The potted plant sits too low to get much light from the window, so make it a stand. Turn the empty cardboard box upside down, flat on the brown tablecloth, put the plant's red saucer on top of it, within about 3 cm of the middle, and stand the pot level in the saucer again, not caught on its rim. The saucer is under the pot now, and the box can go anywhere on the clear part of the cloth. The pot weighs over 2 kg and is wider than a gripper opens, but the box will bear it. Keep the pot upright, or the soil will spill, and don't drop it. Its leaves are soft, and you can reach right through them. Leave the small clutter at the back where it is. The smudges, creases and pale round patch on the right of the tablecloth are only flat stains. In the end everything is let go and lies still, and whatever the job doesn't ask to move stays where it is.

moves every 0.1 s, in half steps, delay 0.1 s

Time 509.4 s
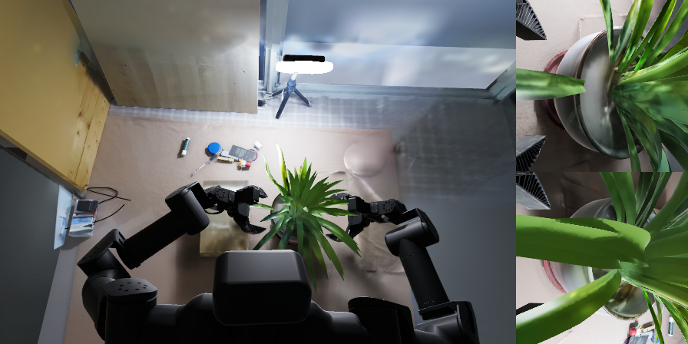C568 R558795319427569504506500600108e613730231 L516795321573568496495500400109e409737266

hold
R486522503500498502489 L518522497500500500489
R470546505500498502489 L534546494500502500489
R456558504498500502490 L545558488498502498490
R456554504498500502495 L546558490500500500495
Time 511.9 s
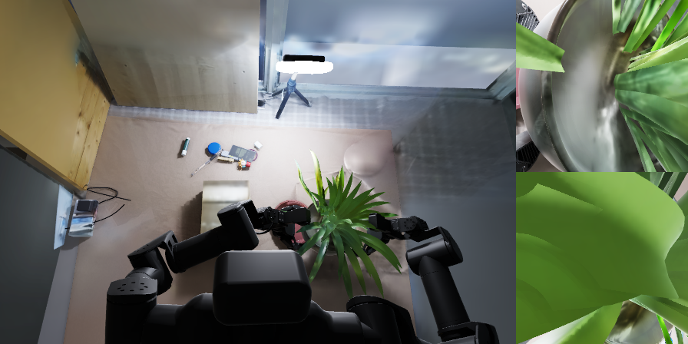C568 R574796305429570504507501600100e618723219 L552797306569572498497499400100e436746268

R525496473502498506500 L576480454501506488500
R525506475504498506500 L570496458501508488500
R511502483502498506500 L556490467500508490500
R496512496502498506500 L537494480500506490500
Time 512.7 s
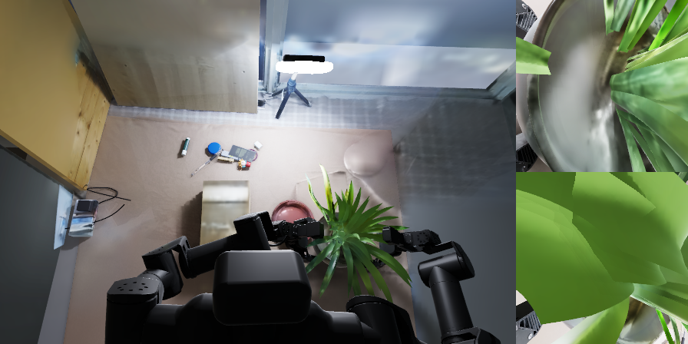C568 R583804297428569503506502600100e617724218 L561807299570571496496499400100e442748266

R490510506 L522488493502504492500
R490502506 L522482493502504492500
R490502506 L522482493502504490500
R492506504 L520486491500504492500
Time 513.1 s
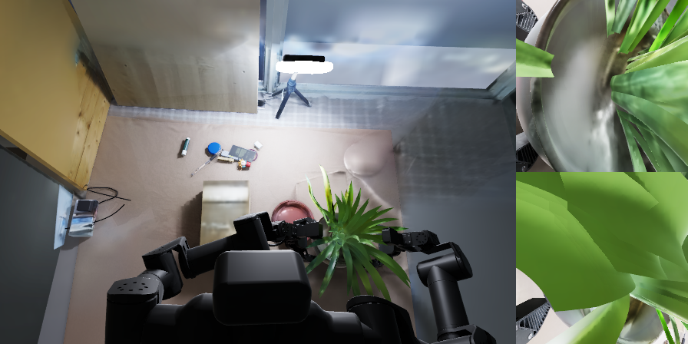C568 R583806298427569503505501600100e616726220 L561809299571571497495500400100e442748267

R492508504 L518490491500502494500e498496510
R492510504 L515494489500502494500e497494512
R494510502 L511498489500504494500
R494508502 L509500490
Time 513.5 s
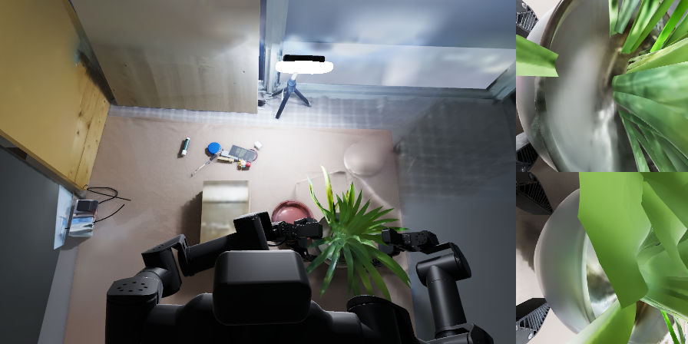C568 R583808298427568504505500600100e615727221 L562809299572569497495500400101e442747268

R494504502 L507498490
R494502502 L507496490
R494500502 L507496490
R494500502 L507496490
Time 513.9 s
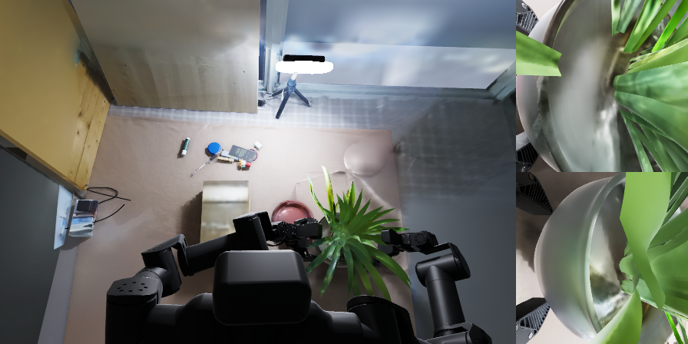C568 R583808298427568504505500600099e614728221 L563809299573569497495501400100e442747268

R496500502 L507496490
R496500502 L505496490
R496500502 L505496490
R496500502 L505496490
R496498502 L505496490
R496498502 L505496490
R496498502 L505496490
R496498502 L505496490
R496498502 L505496490
R496498502500500500509 L505496490500502498509
R496498502500500500509 L505496490500502498509
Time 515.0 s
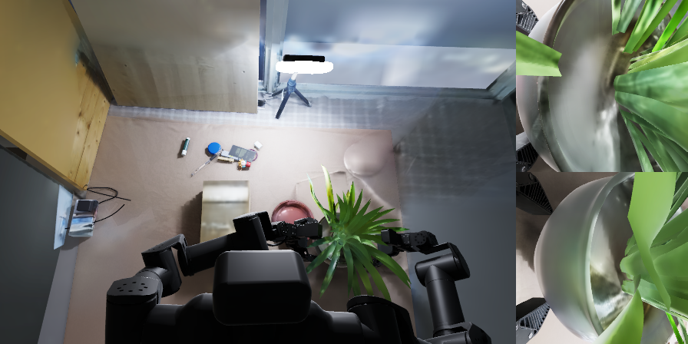C568 R583809298427568503505500600100e614728222 L563809299573569497495501400101e442747268

R496498500500500500507 L505494490498502498507
L504494496
L504494502
R504502500 L504494502
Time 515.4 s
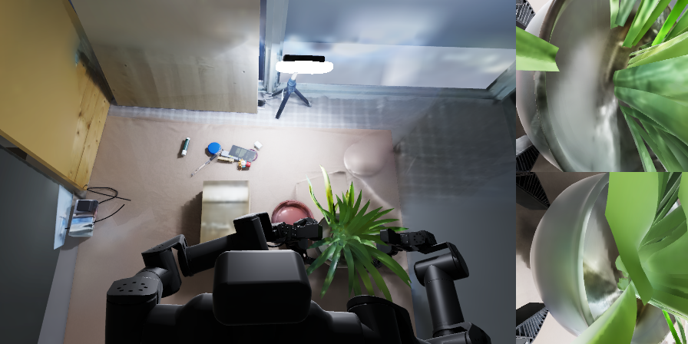C568 R582808299427568504505500600108e614728222 L563809298573568495494500400108e441747268

L504494502
R520494497 L482488503
R536486496 L462480504
R548472498 L444466505502498502500
R550464498 L434460507502498506500
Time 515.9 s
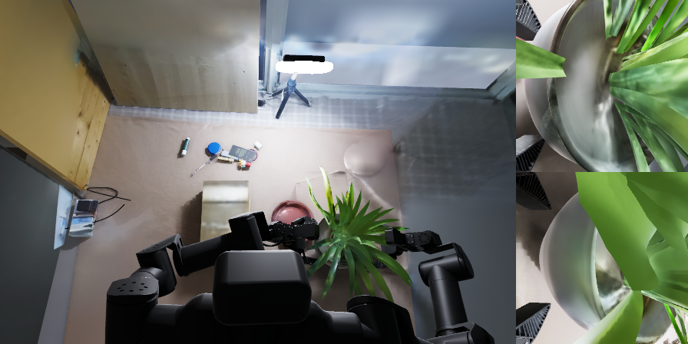C568 R586806298427568503505500600108e616727222 L560804297574567495493500400108e437747268

R550454498 L428470508515498513500
R550448496 L426484510527500521500
R532466496 L450498502517500515500
R514490497 L456504502519500517500
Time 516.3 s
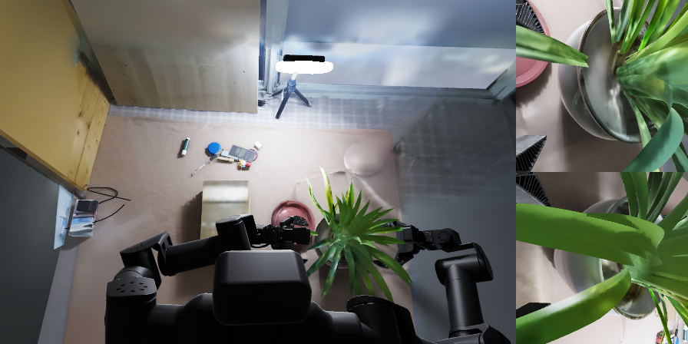C568 R595797298427568504505500600108e619722221 L549797297570572502492510401108e428745269

L442510505527500523500
L440506497531502524500
L438510499531500524500
Re508488502 L444508499527502523500
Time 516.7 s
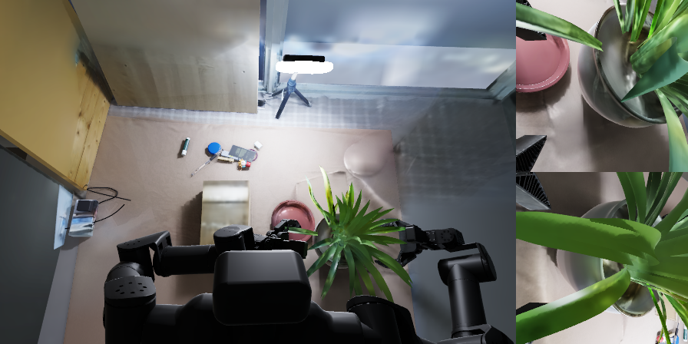C568 R596796298427568504505500600108e620721221 L540796296560579515489527404108e425742271

Re508488504 L450510500523500521500
L456508506521500517500
L472508503513500511500
L474506509510498509500
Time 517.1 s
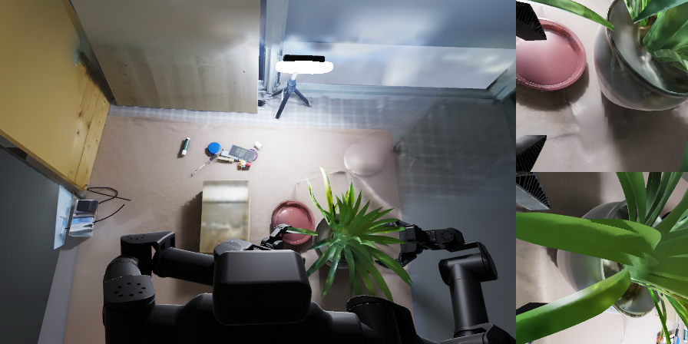C568 R596796298427568503505500600108e621720222 L533796294552581526484539409108e425741274

L473506511510498509500
L472506509510498509500
L475506511510498509500
L476506509510498509500
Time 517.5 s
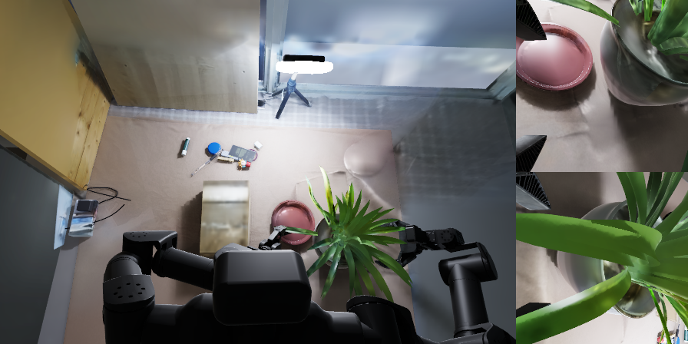C568 R596797298427568503505500600108e621720222 L530796294549582530482544412108e425740275

L476506509510498509500
L474506509510498509500
L481506511506498506500
L487506513
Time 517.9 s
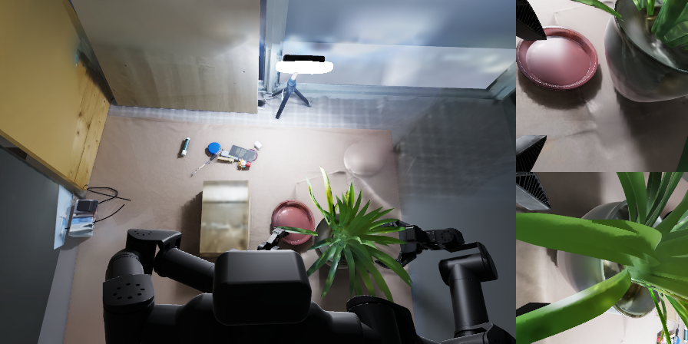C568 R596796298427568503505500600108e621720222 L528796294546582535479548414108e427740277

L487508515
L485508515502496504500
L485508515502496504500
L485508515502496504500
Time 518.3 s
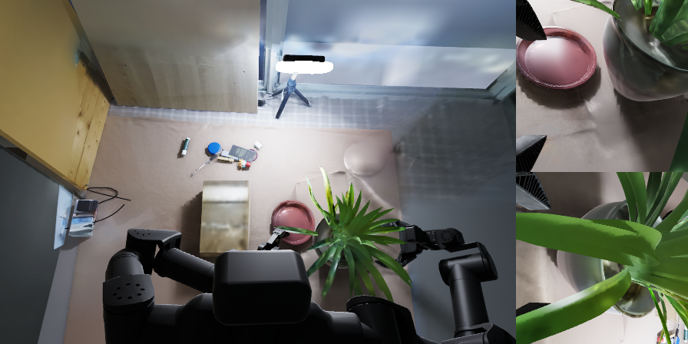C568 R596796298427568503505500600108e621720222 L528796293546582535479548415108e426739277

L489506513
L492502508
L496500504
L498500502
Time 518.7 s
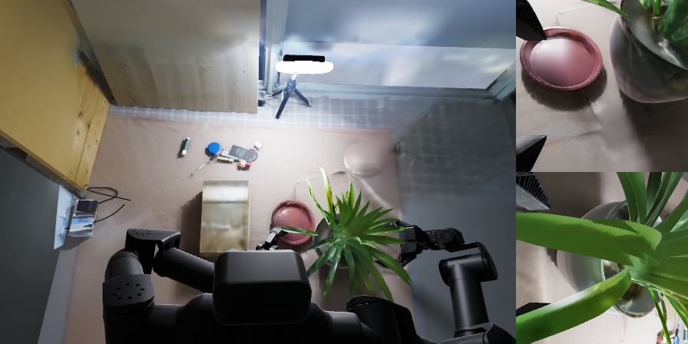C568 R596796298427568503505500600108e621720222 L527797295544582536480548415108e426739277

hold
hold
L506514506500500502460
L512528509500500502460
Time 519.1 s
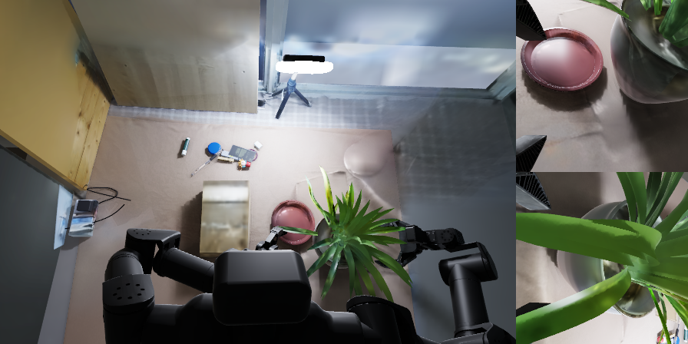C568 R596796298427568503505500600108e621720222 L526797295544582536480548415107e426739277

L519534511500500500460
L516536507500500500460
L510524502500500500460
L510518500498500500462
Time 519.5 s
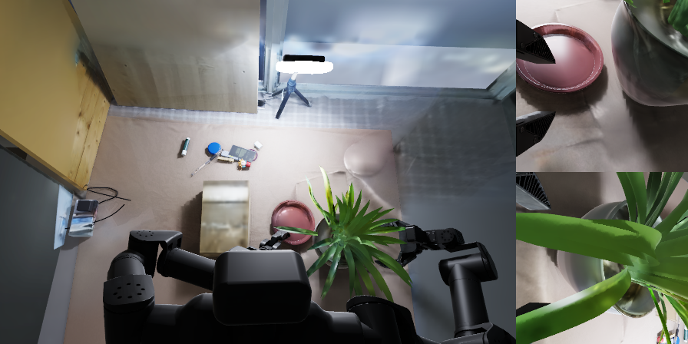C568 R596796298427568503505500600108e621720222 L529803298543582537480549415056e428740276

L512518501498500500475
L512518501498500500488
L508512498
L508510500e503510484
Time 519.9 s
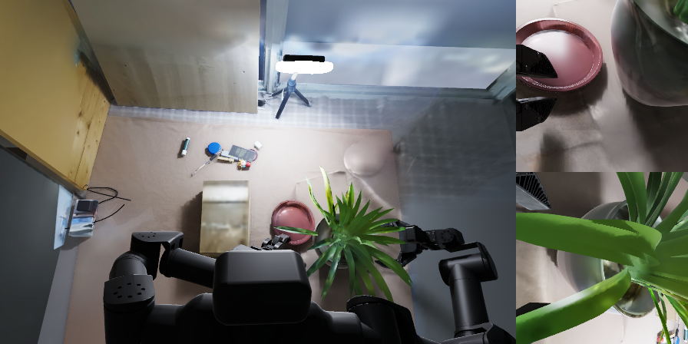C568 R596796298427568503505500600108e621720222 L531806299543582537479549415026e429741275

L510512500e503512484
L508516496
L510514498
L508510500
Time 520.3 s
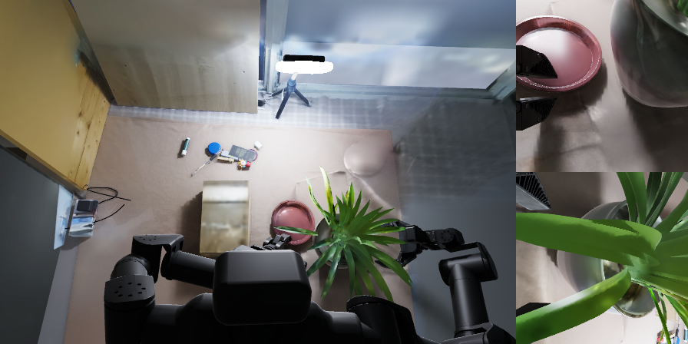C568 R596796298427568503505500600108e621720222 L532808300543582537479549415025e430743273

L506506496
L504502496
L504502494
L504502494
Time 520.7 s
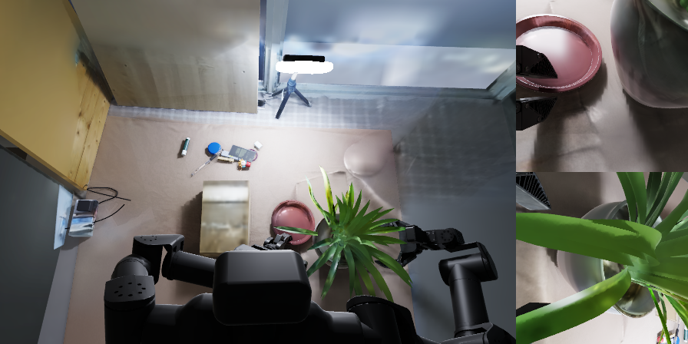C568 R596796298427568503505500600108e621720222 L532809301543582537480549415025e430743273

L502500496
hold
hold
L502500498500500500476
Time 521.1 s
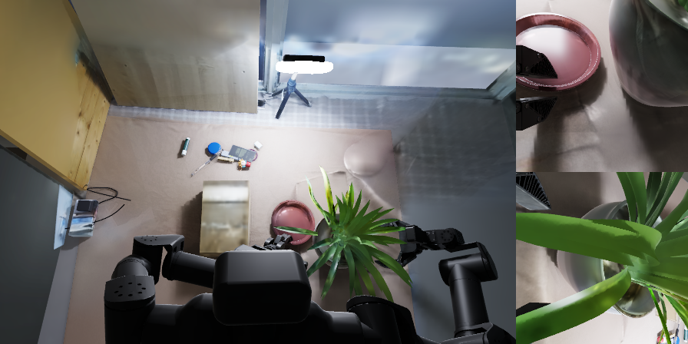C568 R596796298427568503505500600108e621720222 L532809300543583536480548415025e430743273

L502500498500500500476
L500500500500500500484
L498502500500500500494
L498502500500500500494
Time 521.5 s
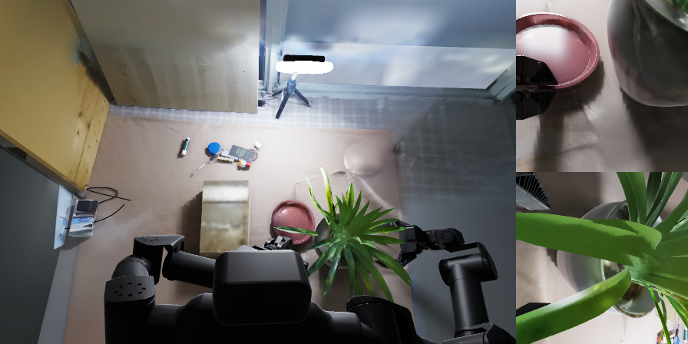C568 R596796298427568503505500600108e621720222 L533809300543582536480548415008e431743273

L498500500500500500494
L492484500
L486466501
L486454505
L488452507
L492470504
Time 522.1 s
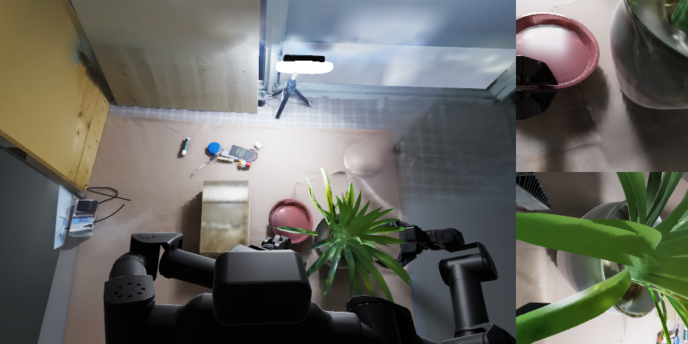C568 R596796298427568503505500600108e621720222 L530803300543583536480548414008e429741275

L498488504
hold
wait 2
L486458503
L474416503
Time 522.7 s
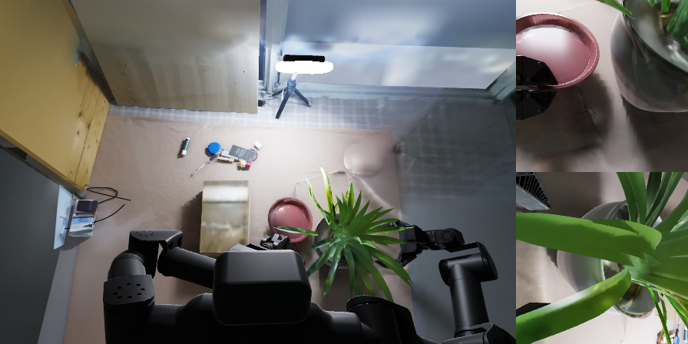C568 R596796298427568503505500600108e621720222 L529800300543583536480548414008e427740276

L450408508
L424432504
L412472500
L424490502
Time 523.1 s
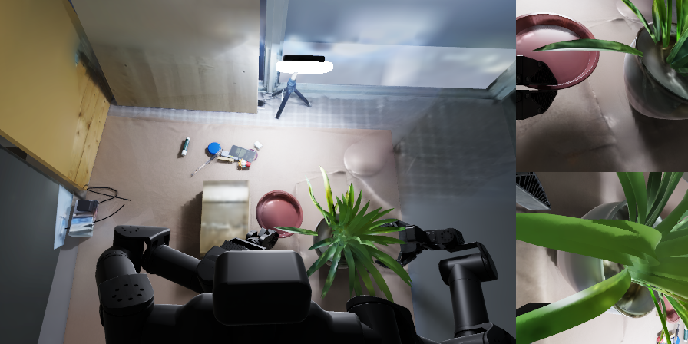C568 R596796298427568503505500600108e621720222 L517785301543582536479548415008e418735277

L426498502
L452498500e442490451
L450500502e441488443
L438504499
